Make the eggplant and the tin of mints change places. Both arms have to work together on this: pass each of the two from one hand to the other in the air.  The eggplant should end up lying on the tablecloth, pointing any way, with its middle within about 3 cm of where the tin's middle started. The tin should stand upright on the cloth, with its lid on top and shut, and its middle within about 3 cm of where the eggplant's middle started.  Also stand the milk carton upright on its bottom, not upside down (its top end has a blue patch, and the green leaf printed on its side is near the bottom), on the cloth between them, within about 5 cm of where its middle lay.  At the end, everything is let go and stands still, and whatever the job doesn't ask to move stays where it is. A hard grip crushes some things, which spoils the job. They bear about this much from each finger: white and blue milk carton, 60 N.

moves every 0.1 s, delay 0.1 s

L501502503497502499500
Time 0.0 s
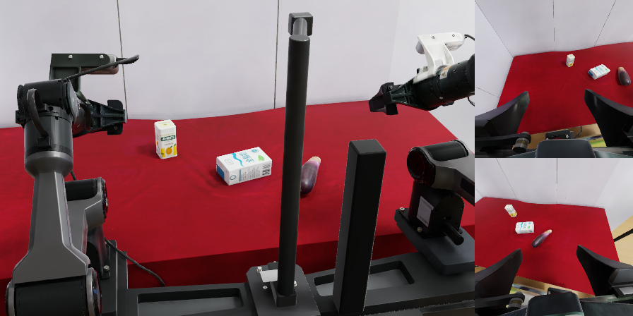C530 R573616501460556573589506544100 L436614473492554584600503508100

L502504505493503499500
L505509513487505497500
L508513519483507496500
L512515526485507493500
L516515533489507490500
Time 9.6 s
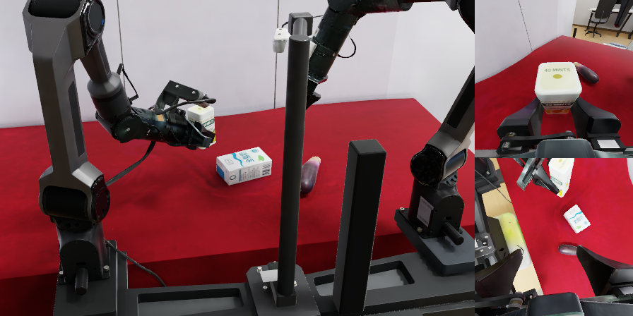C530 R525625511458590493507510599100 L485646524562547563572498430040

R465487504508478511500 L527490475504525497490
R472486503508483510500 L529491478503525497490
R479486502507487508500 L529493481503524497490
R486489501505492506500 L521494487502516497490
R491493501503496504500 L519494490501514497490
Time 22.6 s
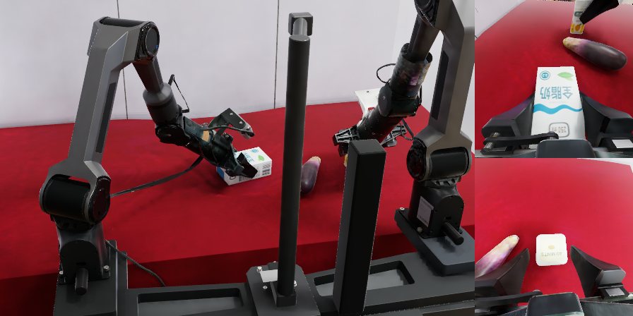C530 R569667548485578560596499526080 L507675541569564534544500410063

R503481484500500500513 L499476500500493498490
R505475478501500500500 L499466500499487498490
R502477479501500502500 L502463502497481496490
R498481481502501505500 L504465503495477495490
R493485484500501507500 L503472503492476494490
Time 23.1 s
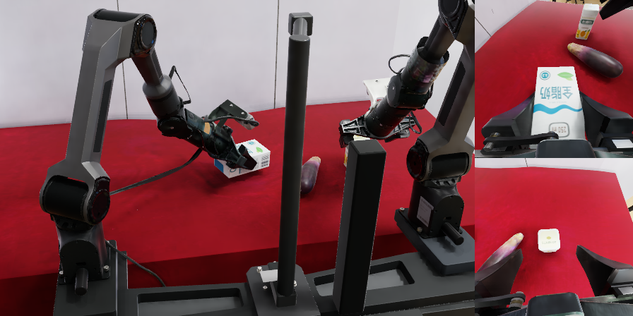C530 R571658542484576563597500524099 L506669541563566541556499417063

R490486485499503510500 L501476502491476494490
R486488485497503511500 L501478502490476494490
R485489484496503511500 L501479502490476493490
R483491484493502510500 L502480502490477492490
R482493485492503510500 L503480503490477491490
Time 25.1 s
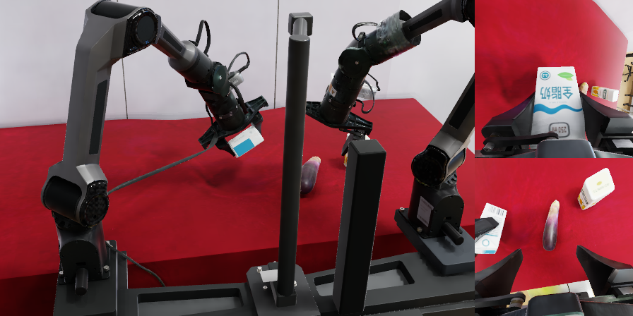C530 R542651522482594529596523486099 L506660539533585540580452536063

R483511495496511487500 L502490504486481487490
R487514497497511486500 L502491503485482487490
R490515499498511485500 L503491502486483488490
R495511501499507488500 L503491503490488491490
R497509502500504491500 L503491503490488491490
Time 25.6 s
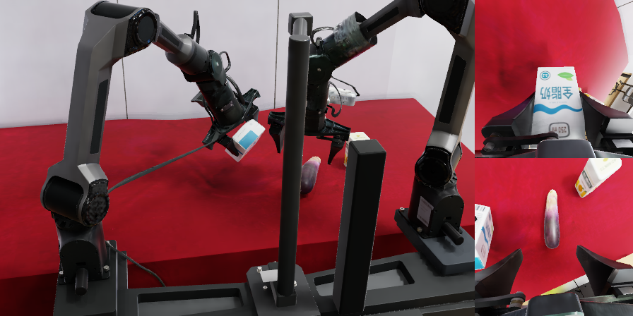C530 R536656520501597525595506471099 L505659539537588530561453563063

R499508503500502493500 L503491503488487489490
R499506502500501495500 L503492502486485488490
R500503502500501496500 L503492501484484487490
L503492502484484487490
L503492501483484487490
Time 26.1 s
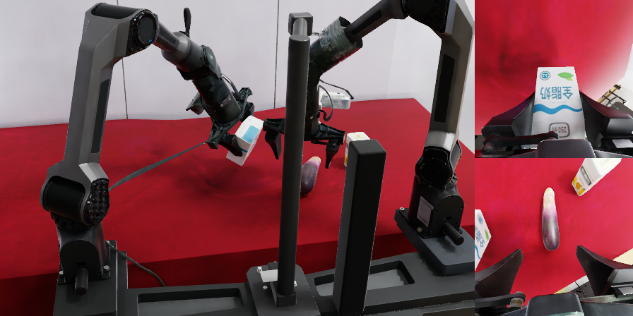C530 R535658520508597524595501468099 L506659539543588521542460581063

L504492501483485487490
L504492500482485487490
L504493500482486487490
L504493500482486486490
L504494500482487486490
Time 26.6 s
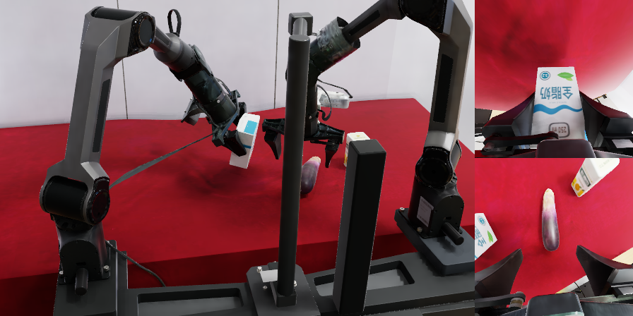C530 R535658520509597524595499468099 L506660540553584510518477595063

L505494499481487486490
L505496499484490489490
L505497499488493492490
L505496499492496494490
L505493498495498495490
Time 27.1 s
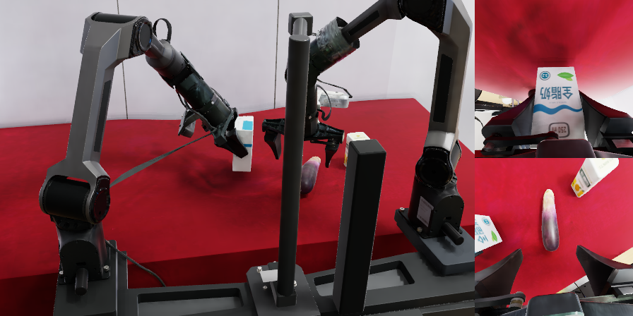C530 R535658520510597524595498468099 L506663540561579503501496600063

L505491499497499496490
L504489499499499497490
L504489499499499497490
L504489499499500497490
L504489499
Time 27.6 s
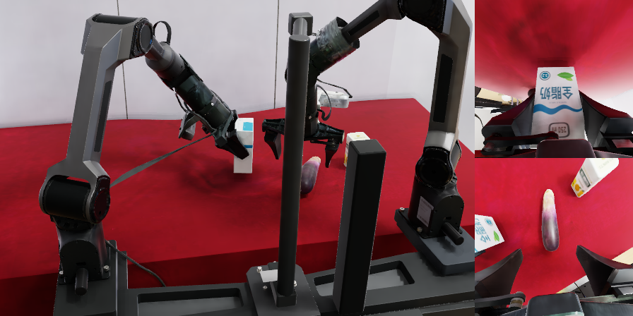C530 R535658520510597524595498468099 L506663540563578502500498600063

L503490499
L502492500
L501494501
L501496501
L500497501
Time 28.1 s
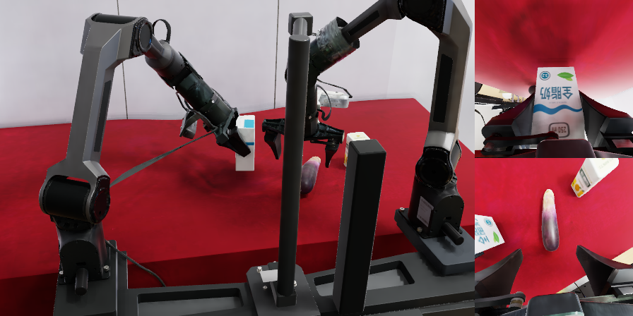C530 R535658520510597524595498468099 L507661540564577501500499600063

hold
hold
hold
hold
R501507502501499501490 L500505500
R502515504502498502490 L500509500
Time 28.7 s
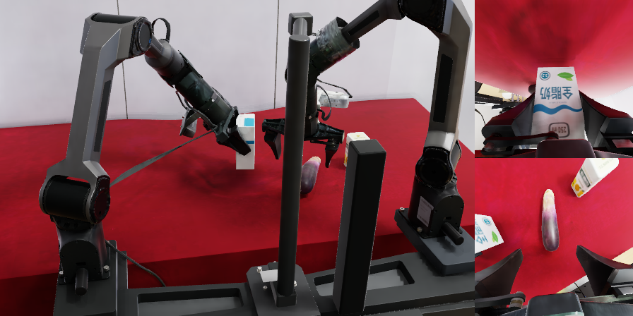C530 R535658520510597524595498468097 L507661540565576501500499600063

R504529507503498504485 L500515500
R505539509503498505490 L499521501
R505531508502499504495 L498521500
R504527507499501501500 L498519499
R505527507497502498500 L498516498
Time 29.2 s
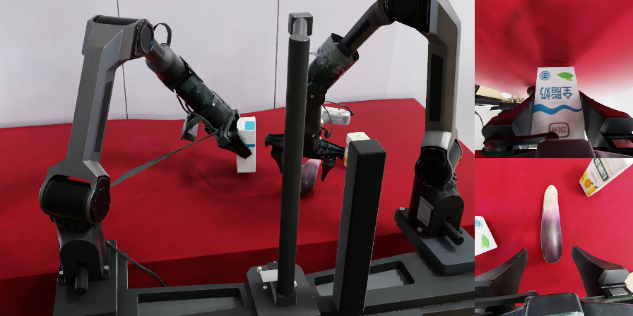C530 R536669523506596528595503470081 L507663540565576501500498600063

R506523505497503497500 L498514498
R502516505498502498500 L498512498
R499507504499502500490 L498511497499499502538
R499503503500501501490 L498511497499500502538
R499501502500501502481 L497511497499500502526
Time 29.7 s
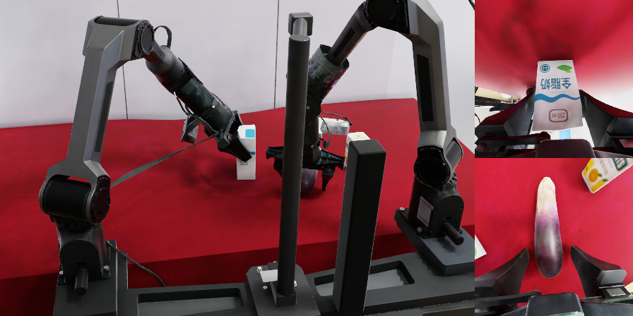C530 R538676524511596525595497469074 L507664541566575502499498600083

R499501502500501502481 L497511497499500502507
R500501501500501502481 L497511497
R500501501500501501481 L498510497
R501501500500500501481 L498508496
R501500500499500500481 L499506497
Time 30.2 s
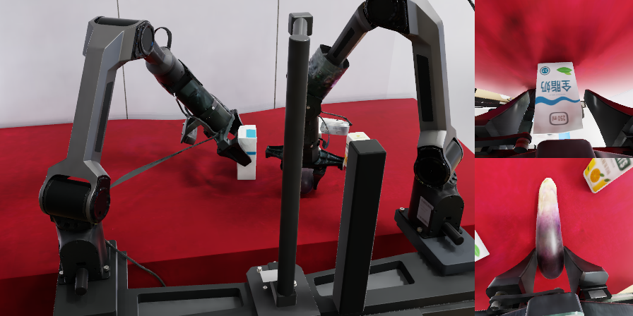C530 R538676525510596525595499468039 L507666541565576502499499600099

R501500500499500500481 L500503498
R501500500500500500481
R501500500500500500490
R501500499500500500490
R500493500501500502490 L496495500
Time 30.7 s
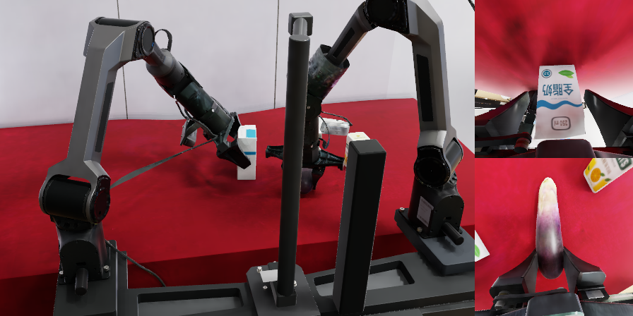C530 R538676525509596525595499468038 L507667540565576502499499600099

R500487500502500504490 L492490500
R496474501505499510490 L483477499503500502500
R492464501507497515490 L476465499506501503500
R487463502508495519490 L477459500512501507500
R485466503508494521490 L481460501517501510500
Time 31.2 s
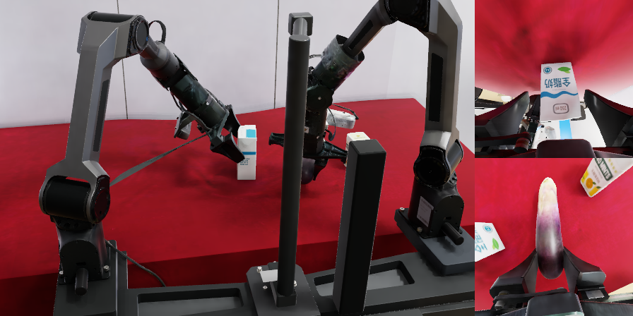C530 R537668525498596529594511468038 L502661540562578504500494600099

R483469504508492522490 L485465501520501511500
R480470504509491522490 L488468501521501512500
R478471505509490522490 L489470502522501512500
R476472505509490522490 L490471503523501511500
R475472505509490523490 L491472504523502511500
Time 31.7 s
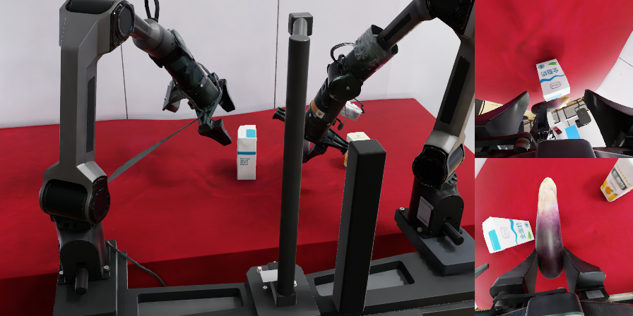C530 R531657527468587537589541478038 L497648539550583524507469595099

R473472504509489523490 L491473504524502510500
R471471504509489523490 L491473504524503509500
R470470505509489523490 L491473504525504509500
R469469506509489524490 L492473504525504508500
R468469506508488523490 L493473504525505508500
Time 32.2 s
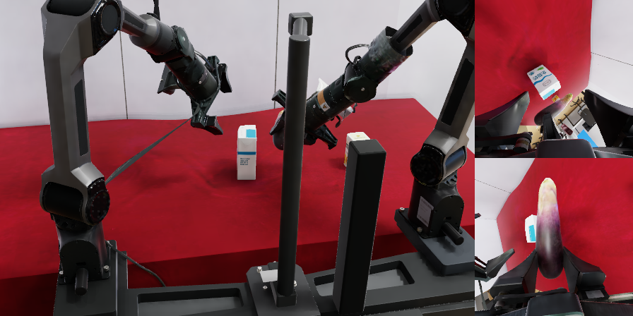C530 R521647529437567539571570494038 L493639539540578549520441578099

R467471504508487523490 L494473504526506506500
R467471503508487522490 L495473504526506506500
R467468504508487523490 L495473503526507505500
R466466505509487523490 L496472503526508504500
R465462506510487523490 L497472502526510503500
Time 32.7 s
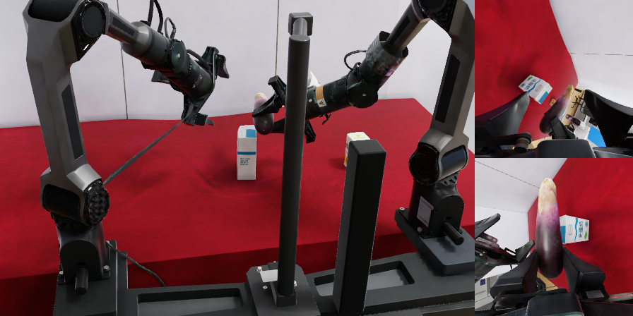C530 R511640531417546532551586506038 L490633540538564566531423556099

R468462505510487522490 L497473502524510502500
R475468504509490517490 L498477502519508501500
R480472502508492514490 L498478502518508499500
R482473502508493512490 L496477501520510499500
R487478501506495509490 L496476500522513498500
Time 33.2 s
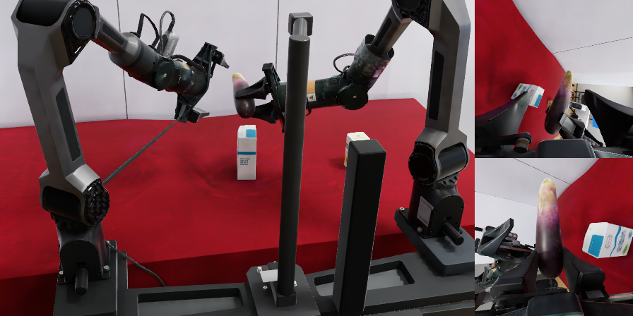C530 R501631533406524524529594518038 L489627540545547576540413530099

R491483501505497506490 L498476499521515497500
R494488500504498504490 L500480498516512496500
R495490500503498503490 L501483497513514495500
R495490499503498503490 L499487497512516495500
R495490499503498503490 L499493497510521493500
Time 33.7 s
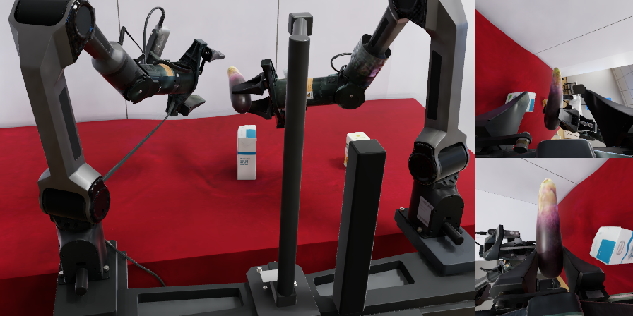C530 R500629533405520523525595520038 L487620540560527576539408502099

R496492499503498503490 L501497495508523492500
R497494499502499502490 L502500495505521492500
R498497499 L503499497503517493500
L502496499502511496500
L501495500502506498500
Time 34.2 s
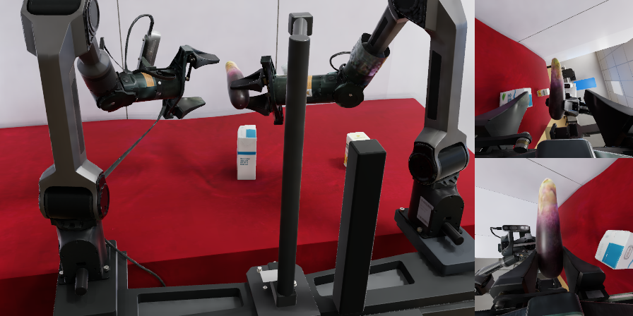C530 R499626534404517522522595523038 L487621539579516559529405487099

L500494501502502499500
L500494502
L500495502
L500495502
L500495502
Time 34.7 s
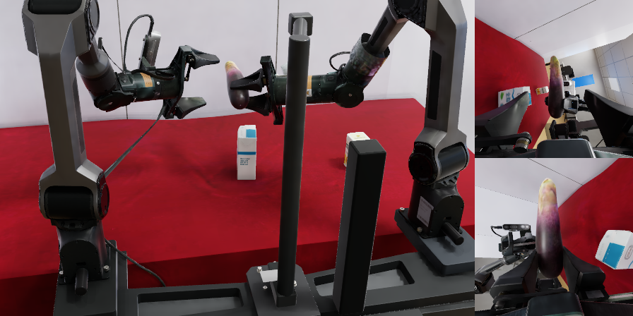C530 R499626533404517522522595523038 L487621538581515557528405485099

L499496502
L500498501
hold
hold
hold
L505501504500500500490
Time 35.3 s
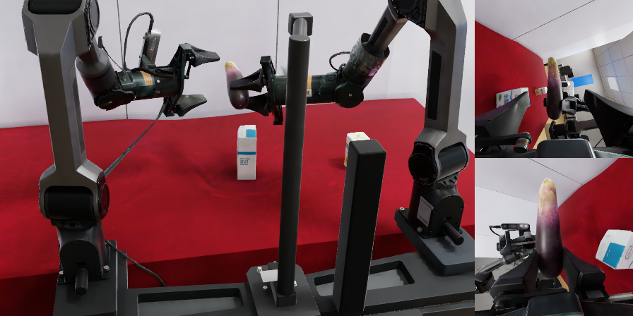C530 R498626533404517522522595523038 L488620539581514557528405484099

L512502508499499500490
L522503516499498500486
L530505523499496500490
L529506524500497500495
L526506522501499501500
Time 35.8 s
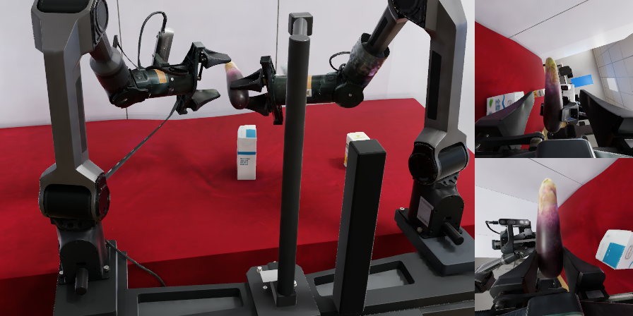C530 R498626533404517522522595523038 L495621543581513557527405485082

L518504515
L512503510501500501500
L506502505500500501490
L502502504500500501490
L501502502500499501481
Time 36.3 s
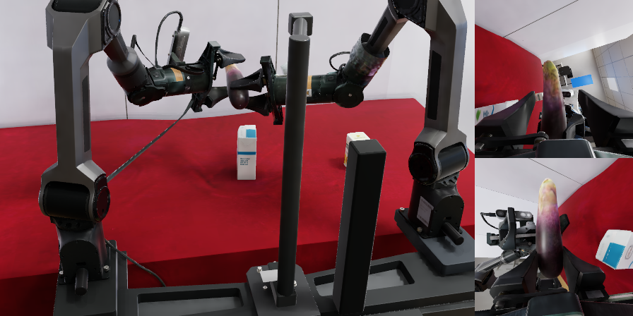C530 R498626533404517522522595523038 L501622548582513556526405484075

L501502501500499501481
L500503501499499501481
L500503501499499501481
L500502501500499501481
L501499500500500500481
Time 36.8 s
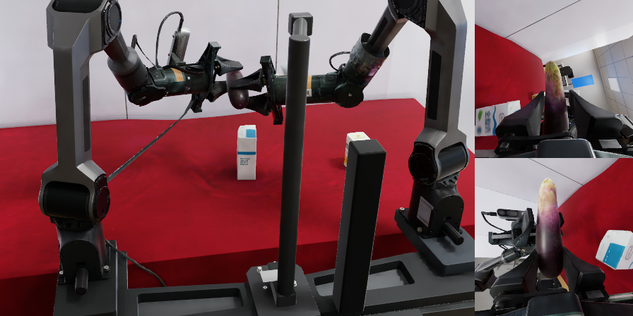C530 R498626533404516522522595524038 L501623549581514557528405485039

L502497499501501499481
L502497498501501499481
L502497499501501499481
L501497499501501499490
L501497499501501499490
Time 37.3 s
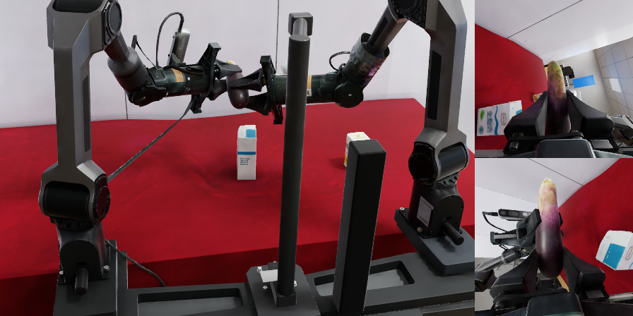C530 R498626534404516522522595524038 L501623549581515557528405485030

R500501500500500500538 L501497499500501499490
R500501500500500500538 L501498499
R500501499500500500525 L501498499
R500501500500500500506
hold
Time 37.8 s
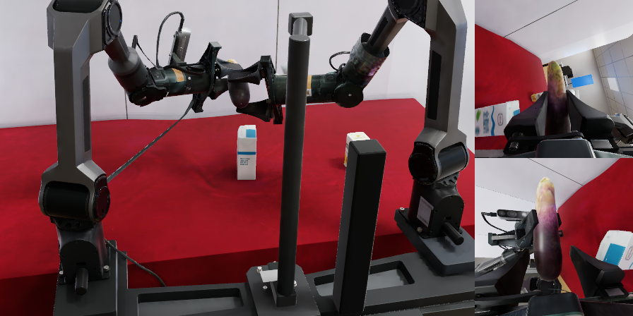C530 R498626534404516522522595524074 L502622549581513556527405484030

hold
hold
R507500498500500500526
R513499497500500500526
R527499494501501498513 L496501500500498501490
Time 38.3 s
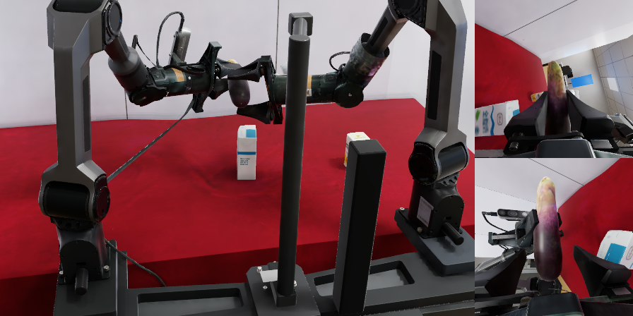C530 R499626533404516522521595524092 L502622548582513556526405484030

R538498492502503497500 L494501499
R533499492501503497500 L494500498
R531501494505506494500 L483503496500494505490
R532503496509509491500 L473505494500490509490
R535507498512512487500 L467510498501486514490
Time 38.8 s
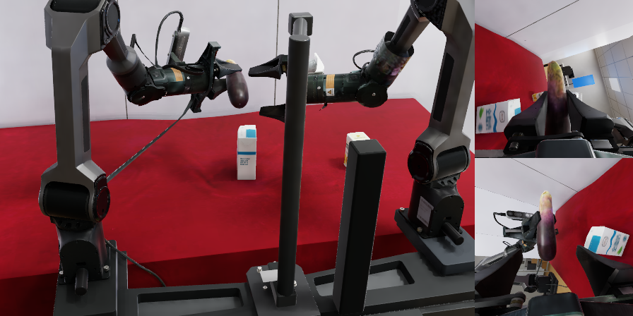C530 R511624531405518527525593527099 L500622547580516558530406485030

R537511502514514484500 L466512502501484517490
R537513504514514483500 L468515506501485520490
R537513505514514482500 L469516508500485522490
R538514505513513481500 L472518509498487522490
R538515505512513480500 L473520509497488522490
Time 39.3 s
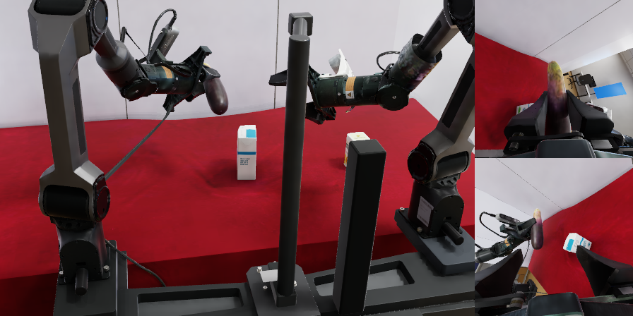C530 R524626531416527547548578540099 L487627549561533572555417491030

R539517504511512479500 L474520510496489523490
R539518504510511478500 L475518512495490523490
R540519503508511478500 L475518513494491522490
R540519504507510477500 L476519513492491522490
R542521504504510476500 L476523514489492521490
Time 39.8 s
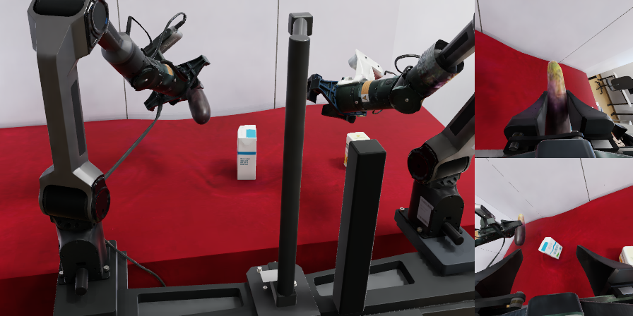C530 R539631533433538563572554543099 L476634554537553576578438506030

R542521505502510475500 L477528513487493521490
R543523505499509475500 L477530513484494520490
R543524504496509475500 L478531513483495520490
R541523505493508476500 L479533512481496518490
R539521506492507476500 L479535511479496516490
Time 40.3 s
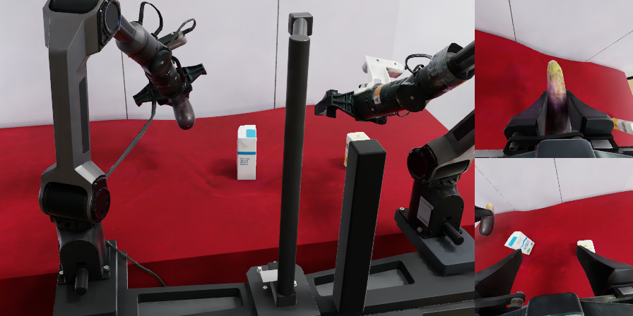C530 R555639535456555571590527535099 L467643561512573567591465522030

R536520508489506477500 L480537510478497515490
R534521507486504478500 L479539510477497513490
R528521507485503482500 L481539507478498510490
R522519505485502487500 L484537504481498507490
R515516503486502491500 L488532501485499505490
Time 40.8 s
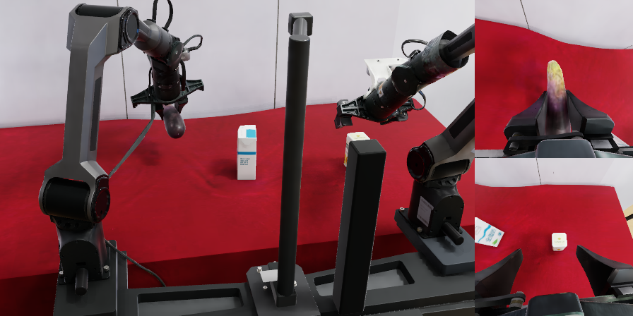C530 R567645538478574564596504528099 L460657566495589545594489532030

R512514502488501493500 L491526500488499503490
R509509501492501495500 L494518499491499502490
R507508501494501496500 L496515498493500501490
R506508501494501497500 L497514498495500501490
R506508501495502498500 L497514498495500501490
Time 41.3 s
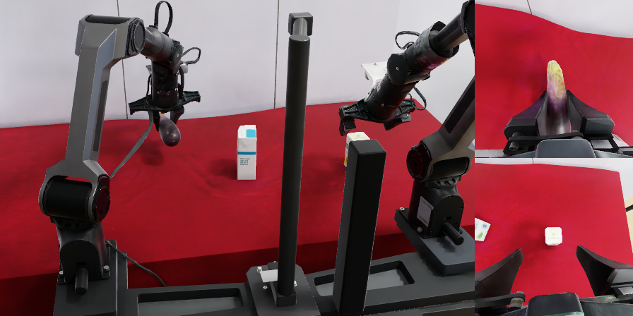C530 R570650539484582554596500528099 L457664568491594534594496534030

R505507501495502498500 L496514497495499501490
R505507501495502498500 L496513497495499501490
R505506502495502498500 L496513497495500501490
R505506501495502498500 L497512497496500501490
R505505500496502498500 L497510496497500500490
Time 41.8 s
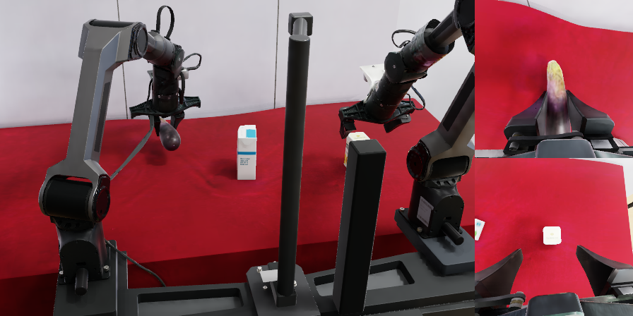C530 R570652540486585551596500527099 L457668568491595531594498534030

R504504499497501499500 L497507496
R504503499 L497505496
R504502499 L498505496
R504502499 L498505496
R504502499 L498505496
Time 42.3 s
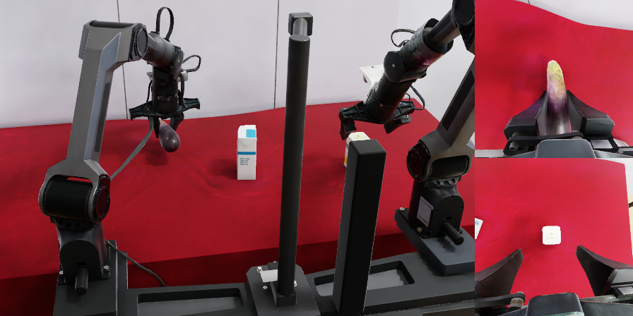C530 R571652540486586550596499528099 L456669568491595530594499534030

R503502499 L499505496
R502501499 L499504497
L499504497
L499502498
L500501498
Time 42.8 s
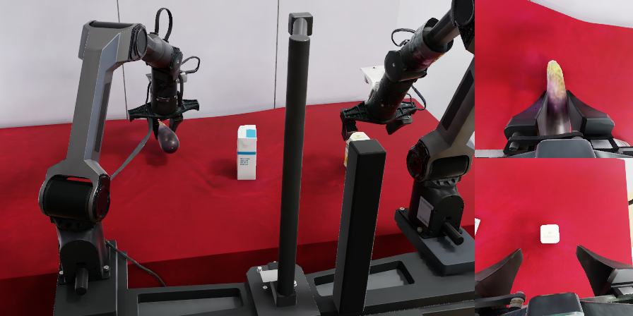C530 R572653540487587548596499527099 L456670568491595529594499534030

hold
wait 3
R499506505499500499490 L500504500
R497513509499501499490 L500507501
R495522517498501499485 L500513502
R493528524499501500490 L500517504
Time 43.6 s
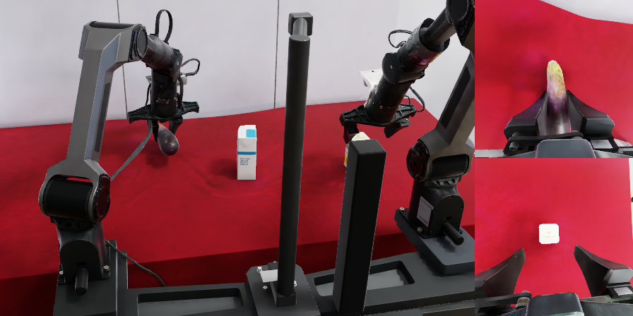C530 R572656541489588546597498526087 L456672567490596528594499534030

R493519520501500501495 L501512504
R493517518500500501500 L500508504
R494519517498500500500 L500505504
R495517514 L500502505
R496512510498500500500 L499501504
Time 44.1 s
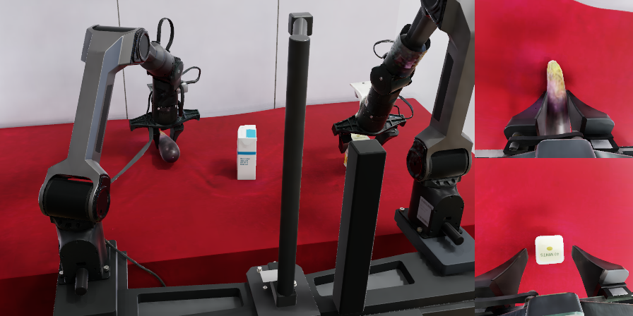C530 R570666547491590542597498526080 L456676567491596527594499534030

R497505506500500501490 L499500504501500500540
R498501504500499501490 L499499504502500500540
R499499502501499501481 L499499504502500500534
R498499502501500501481 L499499504501500500514
R498499501501500501481 L499499503
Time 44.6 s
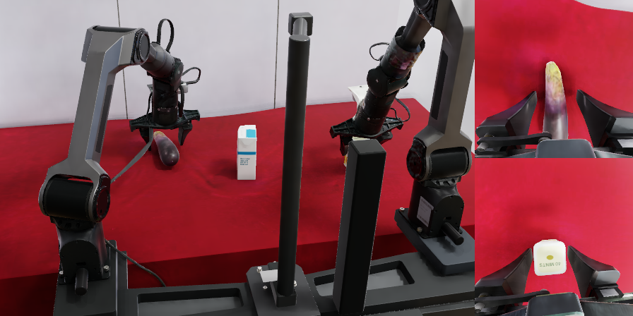C530 R570668549491591540597499525060 L456677567491596527594499534073

R499499501501500501481 L499500502
R498499501501500501481
R499499501501500500481
R499500500500500500481
R499500500500500500490
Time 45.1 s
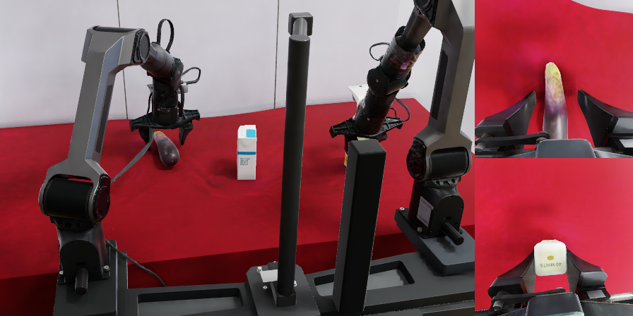C530 R569668549490591541597499525040 L456677567491596527594499534075

R499500500500500500490
R498493499502499501490 L500495499500500501526
R496487499504498501490 L501491497500500501526
R484475492508494503490 L502477492500499500513
R472466485511490504490 L505463487
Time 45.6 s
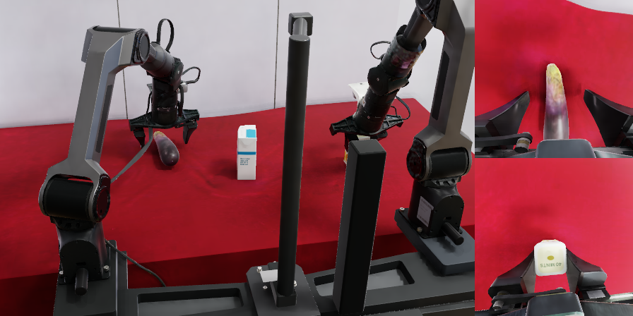C530 R569665549489589543597499526040 L456676568490596528594500534099

R464473479509487504490 L507457483
R461483478505486503490 L509460479
R461491478503485501490 L509465477
R462500478500486499490 L509467474
R467507479497488498490 L509469474
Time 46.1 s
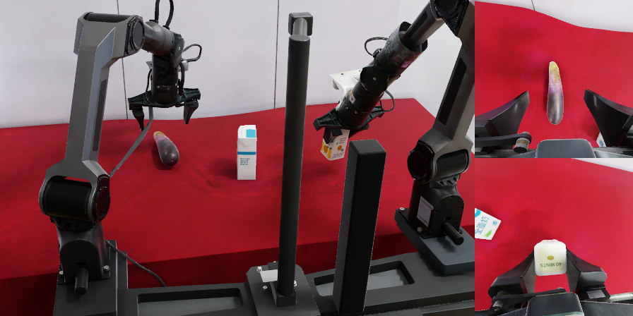C530 R553657542476584548590500544040 L457660563490595530594500534099

R473512481496490497490 L509473476
R480512486497491496490 L508479480
R486512492497494496490 L507485483
R490512495497496496490 L506489485
R493512497497497496490 L506492487
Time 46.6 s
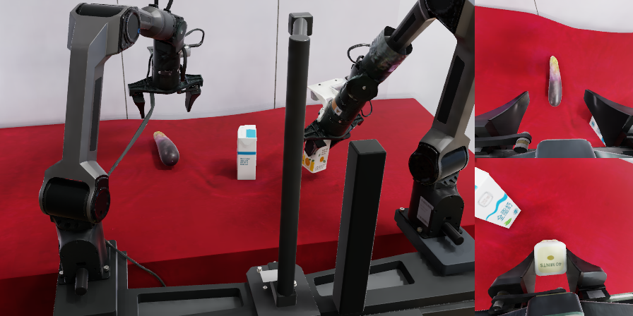C530 R544661536472587541583501555040 L459650558489595530594500534099

R495510497497498496490 L505493488
R496508498498498497490 L505494489
R497508498498499497490 L505494489
R498506499 L505496490
R498506499498500498490 L504498491
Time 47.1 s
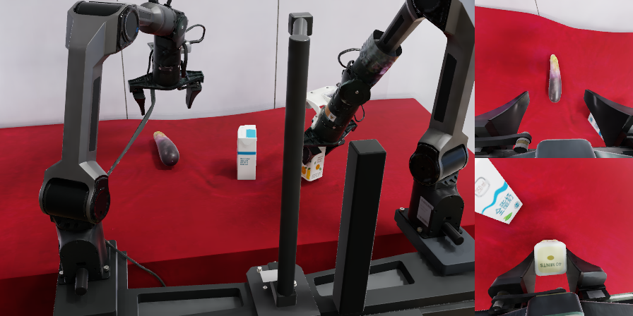C530 R542665535474589537582500558040 L460647556489595530594500534099

R499506500498499497490 L504499492
R500505500499499497490 L504500492
R500503500 L504500492
L504499492
L503499494
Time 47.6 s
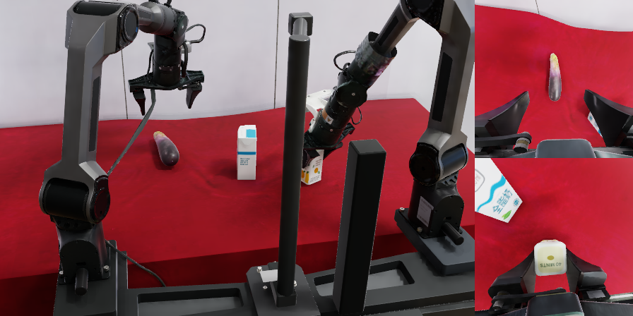C530 R541667534475590535581500558040 L460647555490595529594500534099

L502500497
hold
hold
hold
hold
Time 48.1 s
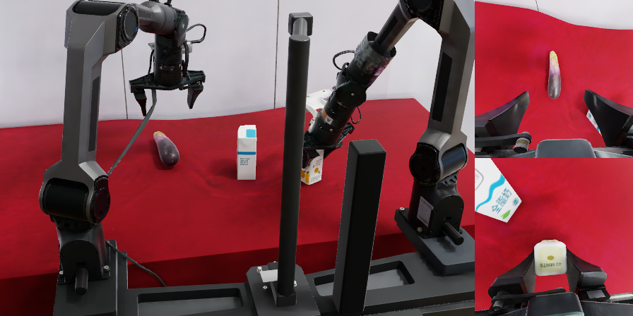C530 R541667534476590535581499559040 L461646554490595528594499535099

hold
hold
R500500500500500500536
R500500500500500500536
R500500500500500500524
